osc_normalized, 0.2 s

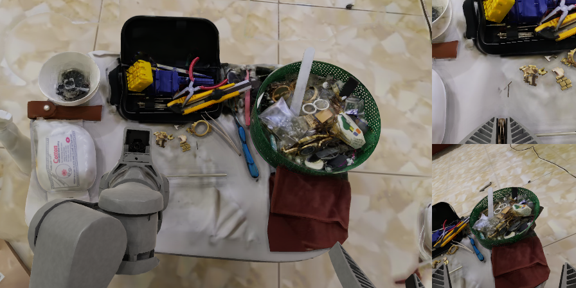R 349 -279 236, 78 -2 -63, -32 -87 -37, 119. L 562 42 43, 47 4 -88, -9 -99 -9, 8. Camera 299 -19 849, 35 -10 -93, -8 -99 7

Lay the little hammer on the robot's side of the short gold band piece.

[0.000, 0.000, 0.000, 0.000, 0.000, 0.000, -0.98, -0.029, -0.016, -0.032, 0.000, 0.000, 0.000, 0.95]
